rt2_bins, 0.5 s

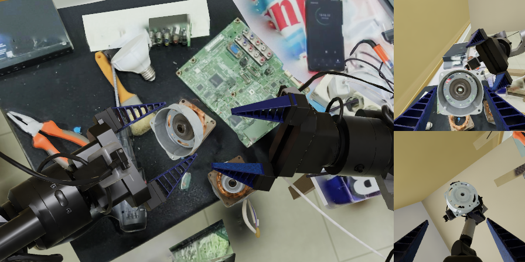R 349 8 225, 12 96 25, -54 27 -79, 103. L 363 78 228, 50 -85 -18, -86 -47 -18, 81. Camera 185 59 1022, 22 -1 -98, -6 -100 0

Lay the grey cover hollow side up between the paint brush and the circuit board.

0 126 87 136 128 128 128 0 151 136 117 145 144 163 156
